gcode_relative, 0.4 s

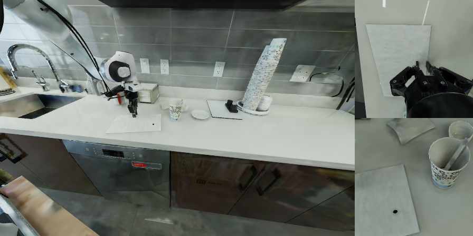R 601 24 17, -4 0 -100, 86 51 -3, 30. Camera 161 -459 374, 78 32 -53, 40 -92 3

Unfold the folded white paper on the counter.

G91 G1 X-41.8 Y21.5 Z0.3 A0.1 B-0.2 C12.7 S0.0
